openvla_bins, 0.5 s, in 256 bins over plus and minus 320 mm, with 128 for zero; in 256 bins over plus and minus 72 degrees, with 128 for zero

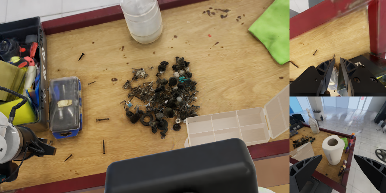R 453 -60 650, -31 -39 87, 84 -53 7, 89. L -254 114 907, 11 15 98, -97 -20 14, 24. Camera 869, -16 -40 -90

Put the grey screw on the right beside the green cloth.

128 128 128 128 128 128 253 130 127 129 131 131 136 67
